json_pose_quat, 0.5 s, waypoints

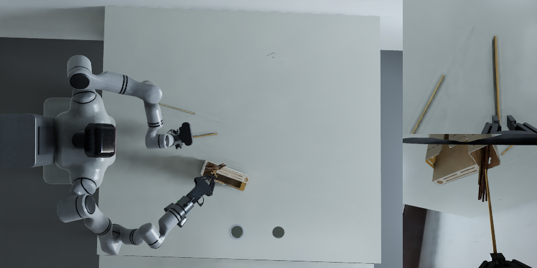R 469 -143 382, 69 62 -38, -67 75 -1, 5. L 339 6 42, 26 3 -97, 16 -99 1, 17. Camera 363 2 1999, 4 1 -100, 100 0 4
{"right": {"position": [0.469, -0.143, 0.382], "rotation": [0.523, -0.297, 0.775, 0.197], "gripper": 0.005}, "left": {"position": [0.339, 0.006, 0.042], "rotation": [0.003, -0.988, -0.082, -0.129], "gripper": 0.017}}

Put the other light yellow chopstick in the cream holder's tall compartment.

{"right": {"position": [0.470, -0.142, 0.380], "rotation": [0.527, -0.302, 0.771, 0.192], "gripper": 0.000}, "left": {"position": [0.336, 0.004, 0.040], "rotation": [0.008, -0.989, -0.074, -0.131], "gripper": 0.018}}
